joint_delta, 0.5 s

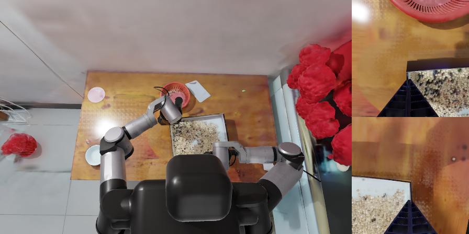R joints -48 -60 74 -136 -41 98 82, 218 -248 70, 13 -34 -93, -99 -13 -9, 2. L joints -68 25 -59 -73 59 86 29, 408 41 70, 8 0 -100, 4 -100 1, 3. Camera 77 31 1231, 31 -2 -95, -3 -100 1

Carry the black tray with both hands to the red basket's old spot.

R485493535538492458532498 L458419490664502453594497
